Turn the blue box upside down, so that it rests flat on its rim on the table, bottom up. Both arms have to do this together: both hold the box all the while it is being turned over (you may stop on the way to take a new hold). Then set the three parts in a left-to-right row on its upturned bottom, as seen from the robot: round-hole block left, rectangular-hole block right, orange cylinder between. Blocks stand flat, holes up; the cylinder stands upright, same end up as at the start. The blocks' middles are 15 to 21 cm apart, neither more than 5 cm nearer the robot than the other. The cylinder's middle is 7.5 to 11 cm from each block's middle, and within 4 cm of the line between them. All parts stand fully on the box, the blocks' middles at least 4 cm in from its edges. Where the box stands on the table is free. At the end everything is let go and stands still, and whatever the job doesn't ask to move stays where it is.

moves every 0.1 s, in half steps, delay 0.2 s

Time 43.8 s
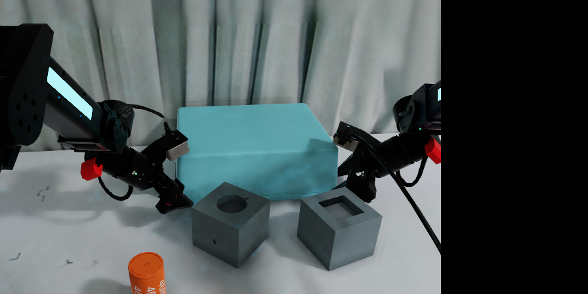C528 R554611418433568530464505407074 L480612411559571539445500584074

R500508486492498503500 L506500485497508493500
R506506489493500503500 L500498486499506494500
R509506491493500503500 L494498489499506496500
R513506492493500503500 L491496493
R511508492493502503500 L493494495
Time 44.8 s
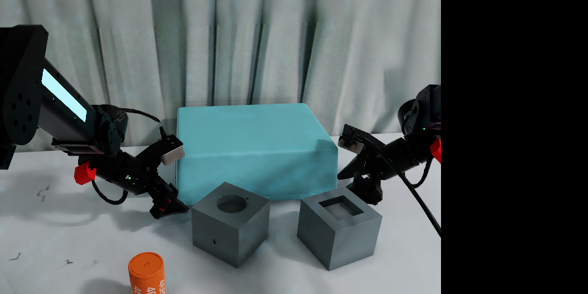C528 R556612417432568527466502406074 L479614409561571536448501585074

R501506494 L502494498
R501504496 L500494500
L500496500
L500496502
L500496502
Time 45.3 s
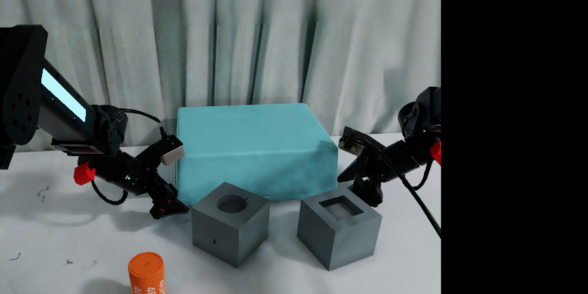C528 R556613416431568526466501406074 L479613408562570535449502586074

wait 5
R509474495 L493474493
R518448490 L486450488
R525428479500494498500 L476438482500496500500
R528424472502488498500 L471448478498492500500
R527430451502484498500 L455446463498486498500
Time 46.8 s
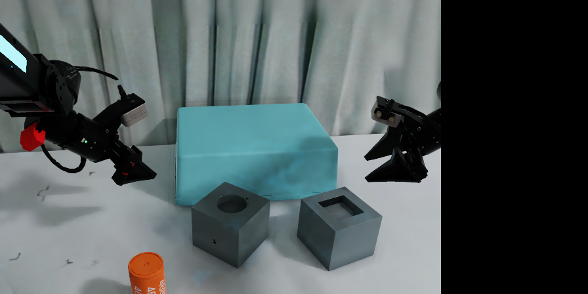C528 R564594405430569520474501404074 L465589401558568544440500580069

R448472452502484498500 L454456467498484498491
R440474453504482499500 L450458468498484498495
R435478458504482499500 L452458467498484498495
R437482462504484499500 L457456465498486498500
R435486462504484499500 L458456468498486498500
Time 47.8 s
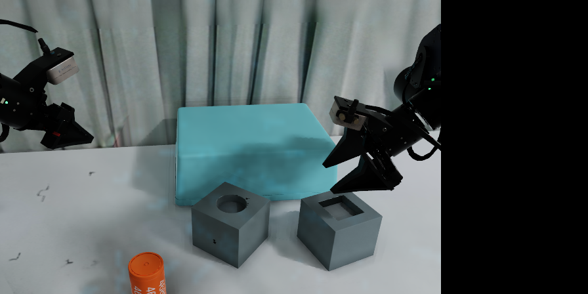C528 R542587387427568505494500400074 L446568388550567555426500567053

R457492478502490498500 L475476476496492497500
R449492472503488496500 L470470473496492497500
R431490464503484496500 L458456470498490498500
R455492475503490496500 L470468482500494500500
R461496478503492496500 L491488491
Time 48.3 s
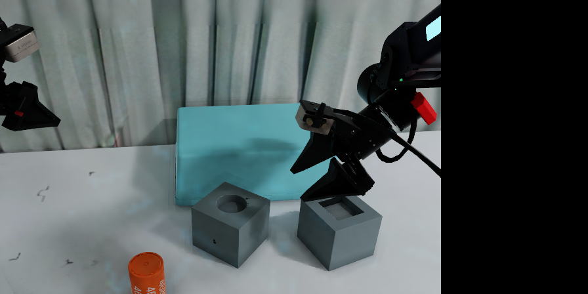C528 R529586380427568497505500400074 L437559382546566559420502560053

R451496475505490497500
R433494464505484497500
R455492477502488498500
R458494480502490498500
R451494475503490496500
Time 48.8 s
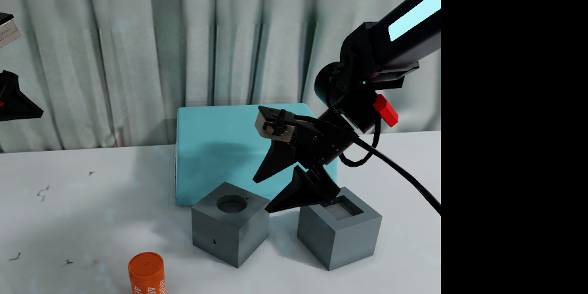C528 R513585371429569488517500401074 L433555380544566561418502558053

R431496462503486496500
R455496475502490498500
R458496480504492499500
R449494478504490499500
R430494466505486497500
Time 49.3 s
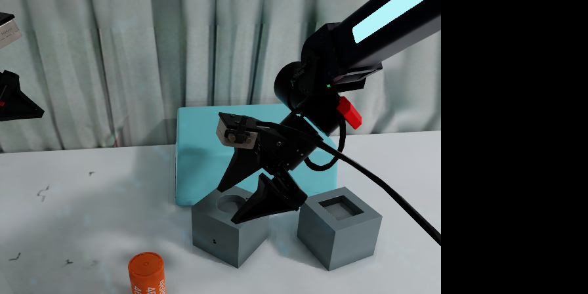C528 R501584364430569481526499403074 L433555380544566560419502558053

R455498477503490496500
R458502480503492496500
R451502479503492496500
R432500466502488498500
R455500477502492498500
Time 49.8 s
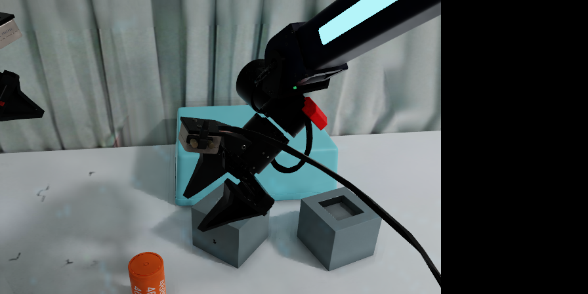C528 R489583358432570476534500406074 L433555380545566560419502558053

R464504483502494498500
R466504487502496498500
R460504482502494498500
R466502485504494499500
R481502493
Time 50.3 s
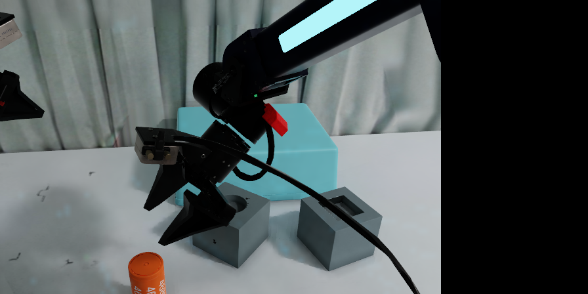C528 R477584352434569470541499409074 L433555380545566560419502558053

R490510499
R495516503
R496520501
R498520502
R496518501502498498500
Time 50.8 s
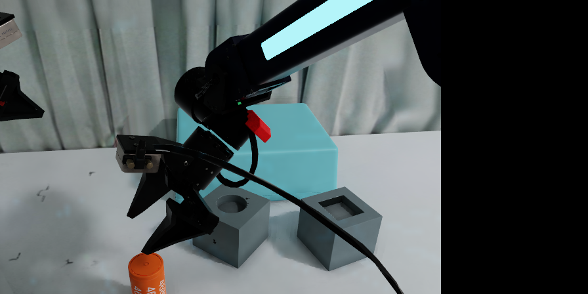C528 R474585350435569469542500409074 L433555380545566560419502558053

R496518501
R498512500
R498506502
hold
hold
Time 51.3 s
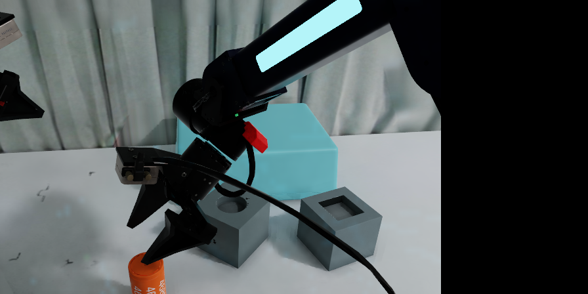C528 R473589350436570469543499409074 L433555380545566560419502558053

hold
hold
hold
hold
hold
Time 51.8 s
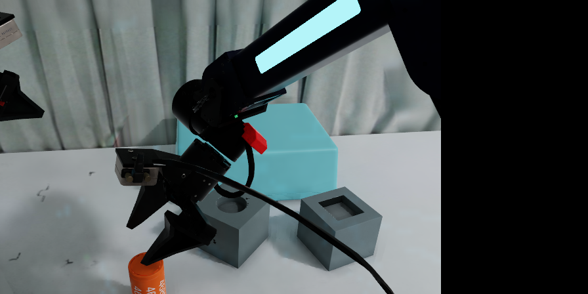C528 R473589350436570469543499410074 L433555380545566560419502558053

hold
R503516496
R505534491
R505546493
R503550496
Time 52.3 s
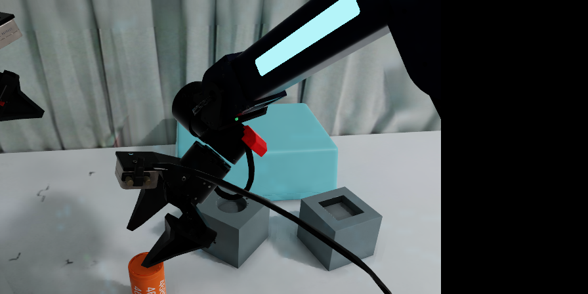C528 R473590350436570470543500410074 L433555380545566560419502558053

R500548498
R500546500
R500534500
R502528500
R500514500
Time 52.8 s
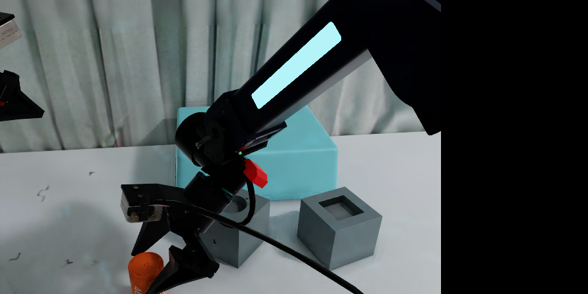C528 R474602349436570470543500410074 L433555380544566560419502558053

R500508498
R502504498500500498460
R502504498500500498460
R502504498498500498460
R502502498498500500460
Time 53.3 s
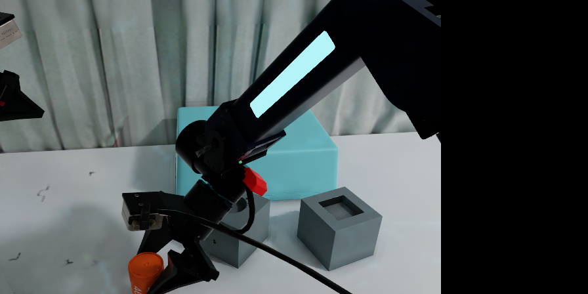C528 R474604349436571470543501410053 L433555380544566560419502558053

R502502498498500500460
R501502496498500500460
R501470496
R500436498
R501418506500508502490
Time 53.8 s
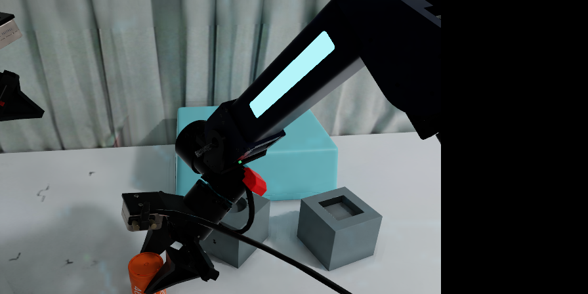C528 R474604349436571470543501410046 L433555380544566560419502558053

R500420516503514505490
R503456510500512502490
R503482507498508500490
R502494502
R497492504
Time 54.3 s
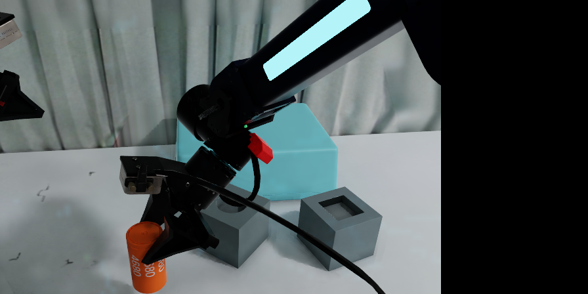C528 R474591350435571473539500408046 L433555380544566560419502558053

R497490504
R497490504
R497492504
R497494504
R497496504
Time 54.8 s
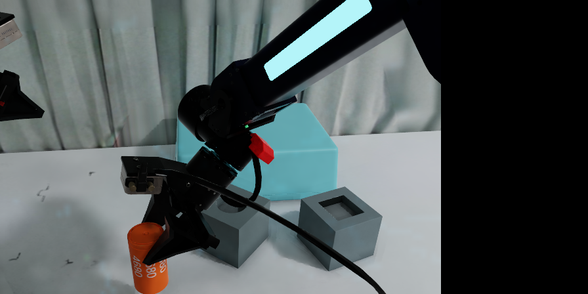C528 R475591350435571473537499407046 L433555380544566560419502558053

R498496502
hold
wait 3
R511482522500508500490
R522466546500518500490
R519472539500516500490
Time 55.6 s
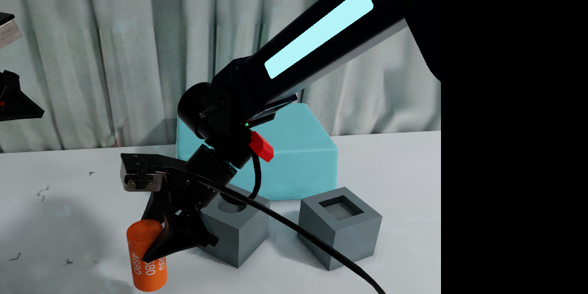C528 R475590350434571474537500407046 L433555380544566560419502558053

R521476539500520498490
R524476544498524498490
R528468557500526498490
R531468565502530498490
R531472563501532496490
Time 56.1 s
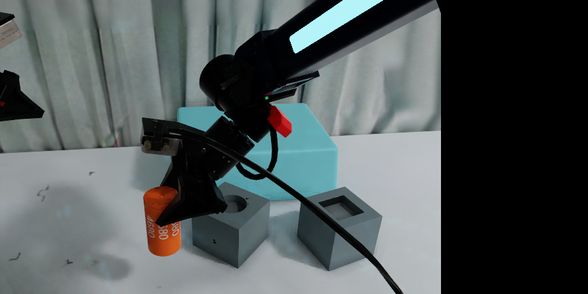C528 R480583361430570485521500402046 L433555380544566560419502558053

R526478554500528498490
R528480559500528498490
R529478565500532498490
R526482556502528498490
R528486559502530498490
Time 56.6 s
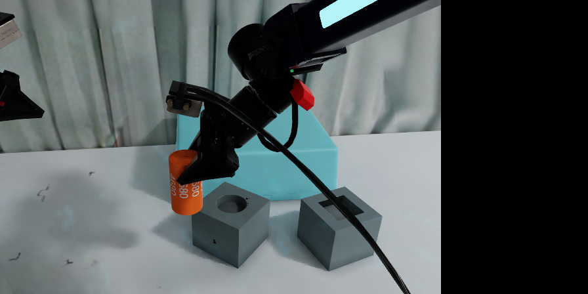C528 R486577373429570499501500400046 L433555380544566560419502558053

R531484565500532498490
R526486556502528498490
R529492561502530498490
R531496565500532498490
R526496556500526498490
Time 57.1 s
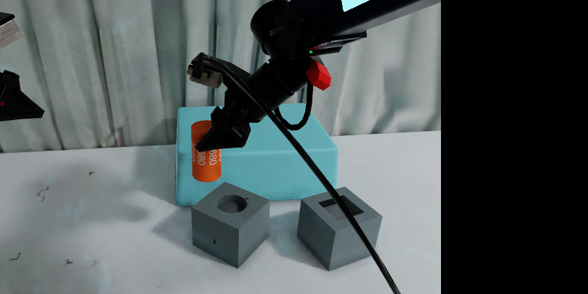C528 R493571387431570517476500403046 L433555380544566560419502558053

R529498561501530496490 L523510505
R531498565501532496490 L545520509
R528500557500528498490 L545518509
R530502557500528498490 L545520511
R530502559500528498490 L555524514
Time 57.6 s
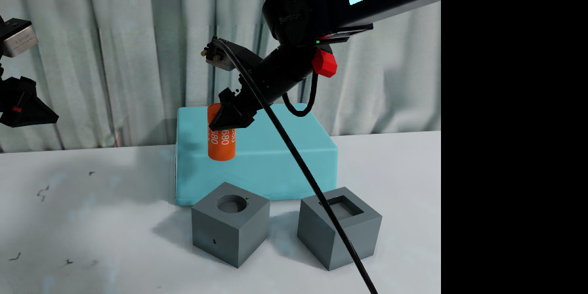C528 R500569400437571531456500410046 L439557381545566560419502559053

R531502563503530496490 L568528516
R535504568503530496490 L566526516
R536506570500530498490 L564526516
R539506568500532498490 L564528516
R526508542501522496490 L538518514
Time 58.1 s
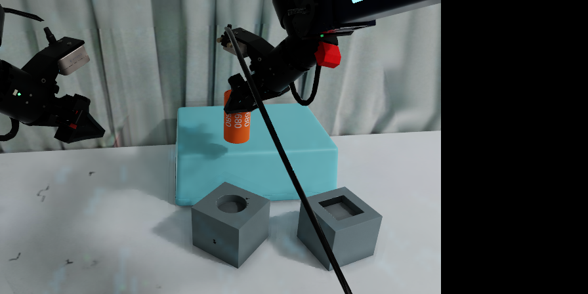C528 R506568413444570544438500422046 L454564383545567559420501559053

R524510542501520496490 L538522514
R527510552500522498490 L549528513
R535514564500526498490 L569534514
R530514543499520496490 L541522512
R521520525499514496490 L538522514
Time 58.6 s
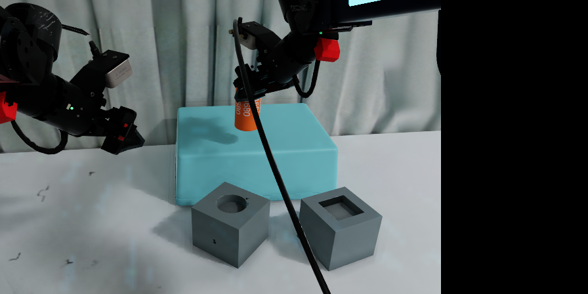C528 R512568425452570553426500433046 L467569385545567560420500559053

R510526518499510496490 L551528513
R509530520501512496490 L569536512
R508522515503510496490 L541524510
R504522513504506499490 L538522514
R503530510 L550526517
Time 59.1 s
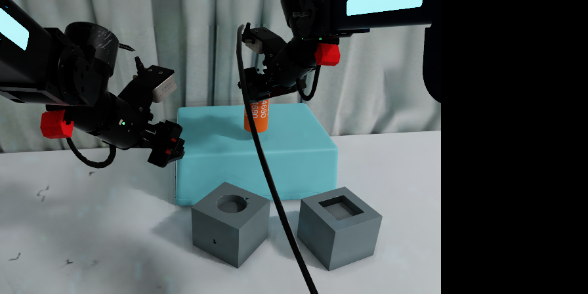C528 R516572429458572556420499440046 L481575387545567559420500560053

R503534508 L568530516
R501522508 L542518514
R499512508 L530514515
R501506508 L530516517502494498500
R501506506 L538520514
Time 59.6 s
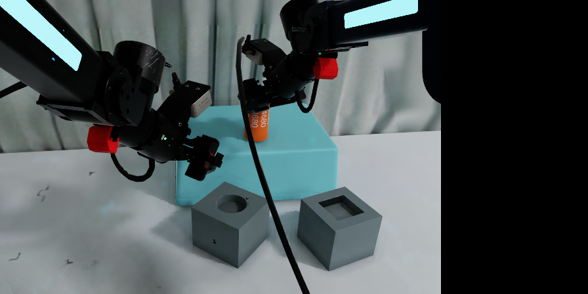C528 R516576430458571556419499441046 L492581389544567559420501559053

R501508506 L533518511
R501506506 L515510510
R503506507503502496514 L505512509
R501504504500502498514 L501516508
R500502502500500498512 L501520508
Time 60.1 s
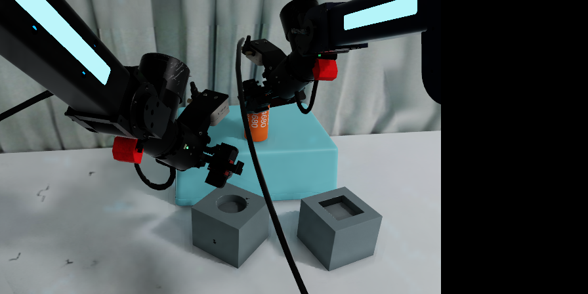C528 R516577430459571557419500442046 L498584390544567560419501559053

R500504498 L499520506
R502506498 L499522504
R502506498 L500522502
R501504496 L500522502
L500514502
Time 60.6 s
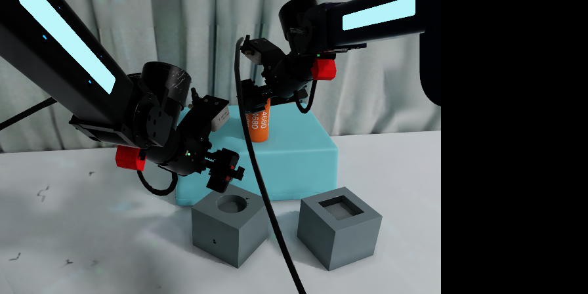C528 R516577431459571558419501442059 L498587391544566561419500558053

L500510502
L500508502
L500508500
L498508500
L498508500
L500506502
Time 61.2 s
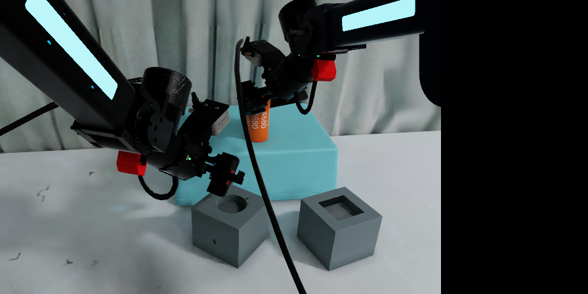C528 R516577431459571557419501442059 L498589391544566561419500558053

hold
hold
hold
hold
R500468502 L500516500
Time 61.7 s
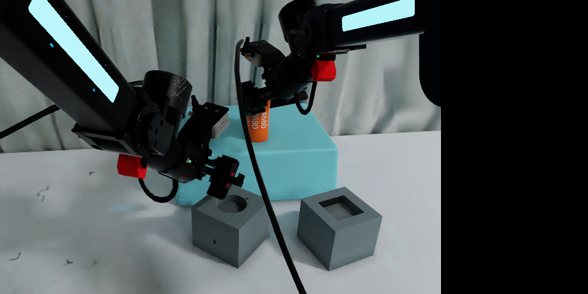C528 R516577431460571557419501442059 L498590391543567561418501558053

R500440502 L500532500
R505434497500502500500 L498542498
R508452485 L499540496
R524468463496506499500 L500528498
R534470448496506499500 L500518500
R533470456500506500500 L500512500
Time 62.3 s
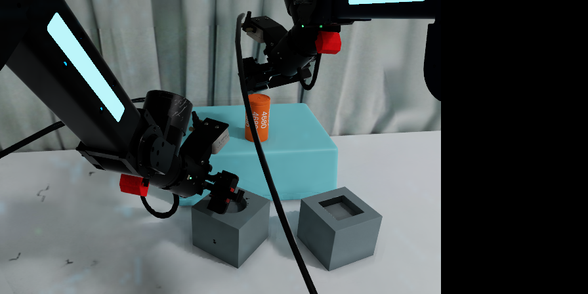C528 R517566428460572557419501442059 L498597391543567561418500558053

R538482459502508500500 L498508498
R543500452500508500500 L498506498
R541502453500508500500
R542510460502508500495 L498502498500502502460
R542522460502508500495 L498502498500502502460
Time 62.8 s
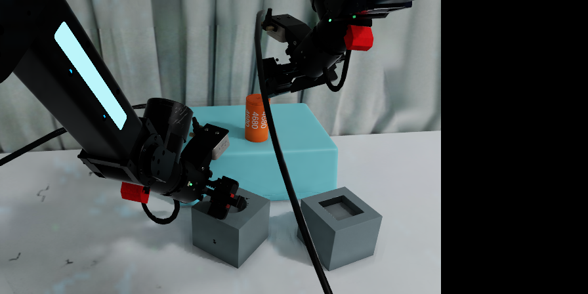C528 R526564415464574556416501445059 L498598391543566561418500558053

R547532458500510500500 L498502498500500500462
R532516476502508502500 L501502496498502500476
R529518480504508503500 L500502498500502500476
R534530473504508501500 L501502496498502500476
R544540464500508500500 L503502496
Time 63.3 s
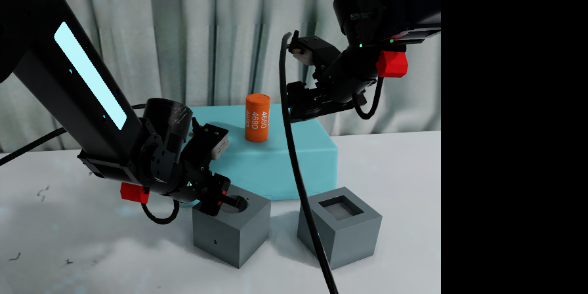C528 R535570404468576557413501450054 L498598391543566561418500557025

R529522480502506500500 L503502496
R529520480504506501500
R535528471502506500500
R544540464500508500500
R531524478
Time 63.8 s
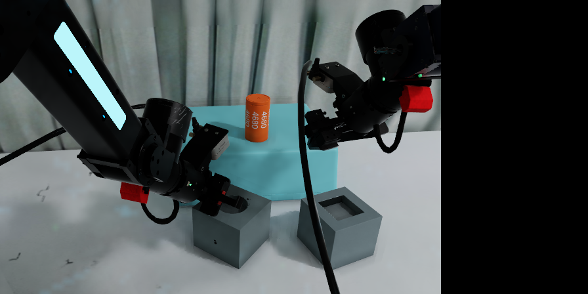C528 R543579396472576558411501455054 L498598391543566561418500558025

R529522480 L500480498
R534526473504504501500 L500458498
R542538464 L500440502
R525520479 L504442513508498497490
R508500497 L501420522513490496490
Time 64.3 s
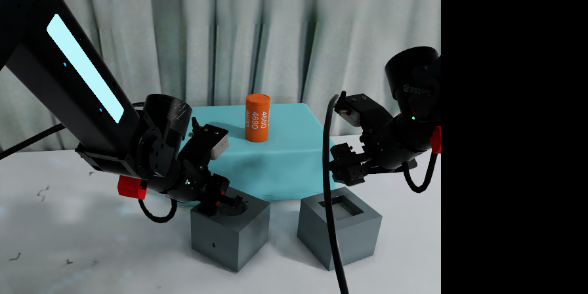C528 R552588387475578558409501459054 L497598388542570557419501558025

R497488508 L497406522513484496490
R495492503 L492396525513480496490
R496496501 L488404529515480496490
R498496502 L484424524513482496490
L485436522510484497490
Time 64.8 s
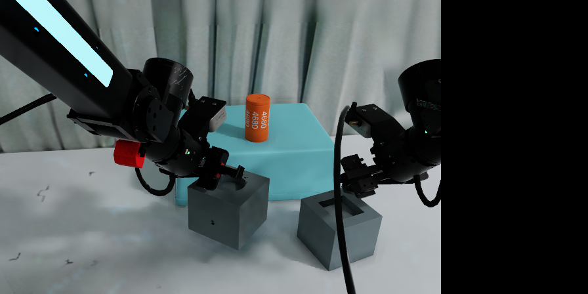C528 R555590385475577559409502460054 L496587388539571559415501553025

L489438523511486496490
L492440525513488496490
L495444523515490496490
L495446523515490496490
L493446523515490496490
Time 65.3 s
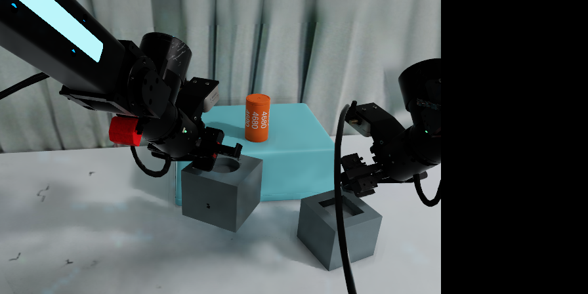C528 R554590385475577559409501459054 L493579389532572562411501545025

L492444525515492496490
L494444525515492496490
L497450524515492496490
L499456522515494496490
L501458522515496496490
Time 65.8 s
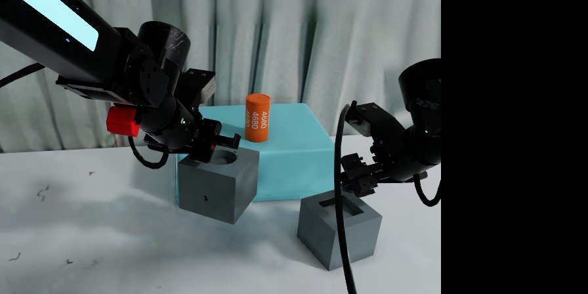C528 R554590385475577559409501459054 L492576389530572563409500542025

L501458522515496496490
L501458522515496496490
L501458522515496496490
L501466520513496496490
L500480512507498497490
L499492504
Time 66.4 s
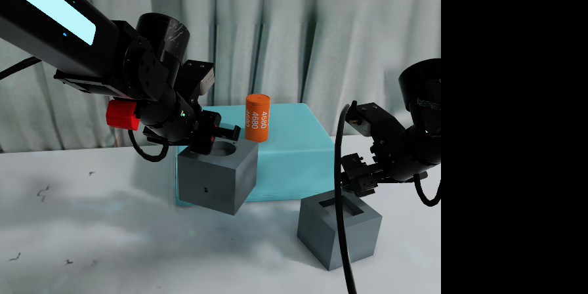C528 R554590385475577559409501459054 L492573391529569566409500541025

L500496502
hold
hold
hold
hold
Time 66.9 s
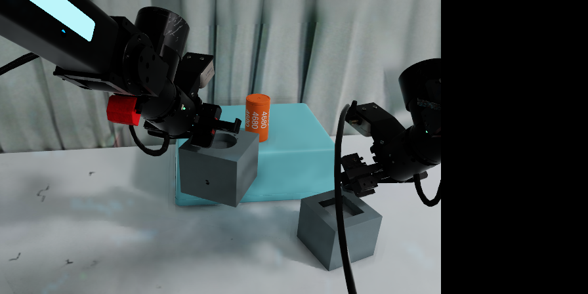C528 R554590385475577559409501459054 L492571392529567568408500540025

L481480507500494500490
L463460515500486500490
L448458535502480500490
L446472549500478500490
L455494542498480502490
L465512545496480501490
L470516556496478501490
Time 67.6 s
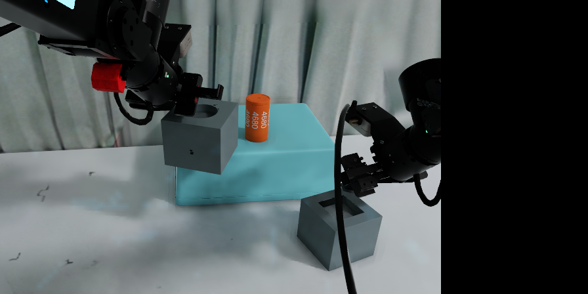C528 R554589385475577559409501459054 L482561400521565573404500528025

L476512555496480501490
L489510559496478501490
L502510567498476502490
L510514558498478502490
L523518550496480501490
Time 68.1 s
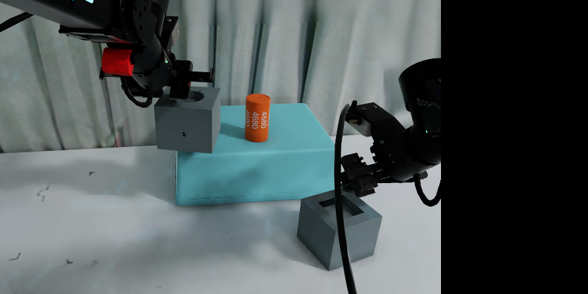C528 R554589385475577559409501459054 L477561414509566575401499512025

L527518548496480501490
L526518546496480501490
L516520529494486501490
L506532517495488503490
L504538513495488503490
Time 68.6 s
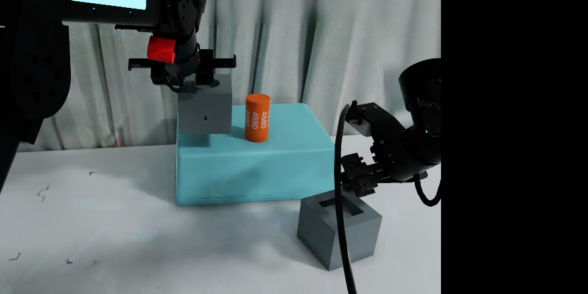C528 R554589385475577559409501459054 L483561427499565576400500498025

L500540512497488504490
L501536504497494504490
L500530500
L498528502
L496530499
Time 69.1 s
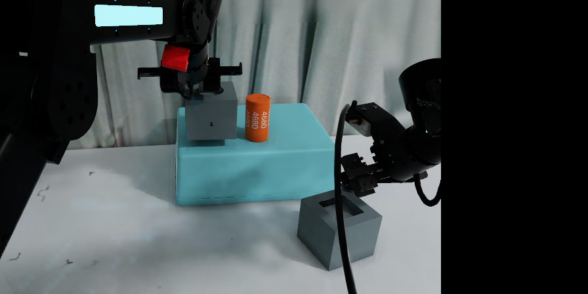C528 R554589385475577559409501459054 L484566429494567574400499492025

L498526502
L498524502
L498514502
L496512499
L496512499498498502520
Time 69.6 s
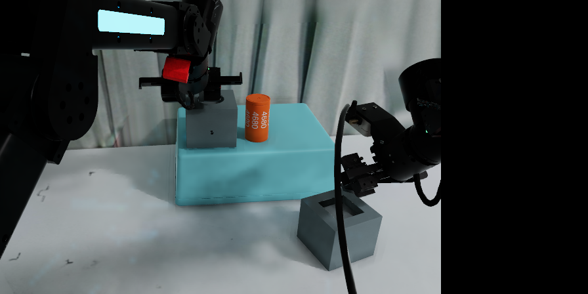C528 R554589385475577559409501459054 L484570429494567574400499493025

L496510499498498502520
L498510500500498502517
L497524493495498505500
L495524493493498505500
L497516493495500503500
